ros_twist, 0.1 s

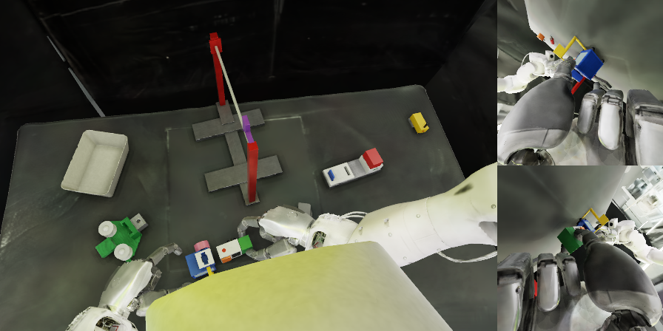R 316 11 46, -16 69 -70, -98 -19 4, 25, tips -49 -79 197, -46 -113 198, -27 -77 97, -7 -79 92, 11 -86 82. L 283 166 53, 14 -69 -71, 98 20 0, 63, tips -56 58 198, -56 132 198, -27 78 98, -5 80 94, 13 86 84. Camera 171 32 800, 41 -7 -91, -17 -99 0

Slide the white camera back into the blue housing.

right_twist: {linear: {x: -0.006, y: 0.015, z: -0.007}, angular: {x: 0.01, y: -0.02, z: 0.05}}
right_gripper: {position: 0.000}
right_thumb: {thumb_x: 0.000, thumb_y: 0.000, thumb_z: 0.000}
right_index: {index_x: 0.000, index_y: 0.000, index_z: 0.000}
right_middle: {middle_x: 0.000, middle_y: 0.000, middle_z: 0.000}
right_ring: {ring_x: 0.000, ring_y: 0.000, ring_z: 0.000}
right_little: {little_x: 0.000, little_y: 0.000, little_z: 0.000}
left_twist: {linear: {x: 0.000, y: 0.000, z: 0.000}, angular: {x: 0.00, y: 0.00, z: 0.00}}
left_gripper: {position: 0.064}
left_thumb: {thumb_x: 0.000, thumb_y: 0.000, thumb_z: 0.000}
left_index: {index_x: 0.000, index_y: 0.000, index_z: 0.000}
left_middle: {middle_x: 0.000, middle_y: 0.000, middle_z: 0.000}
left_ring: {ring_x: 0.000, ring_y: 0.000, ring_z: 0.000}
left_little: {little_x: 0.000, little_y: 0.000, little_z: 0.000}
